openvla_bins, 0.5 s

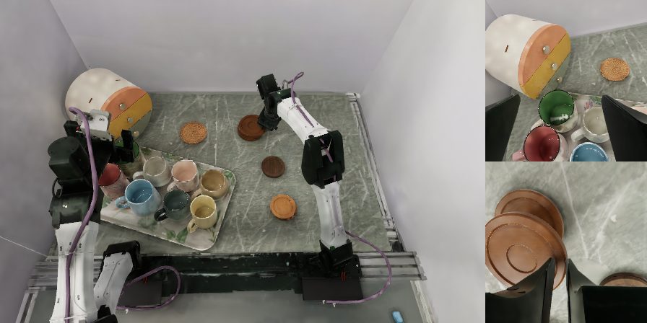R 91 -136 1103, 4 6 100, 86 50 -7, 12. L -345 -73 760, 3 -77 64, 98 15 14, 92. Camera 958, 4 -51 -86

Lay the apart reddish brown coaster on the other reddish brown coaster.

128 128 130 128 129 128 0 128 128 128 128 128 128 254
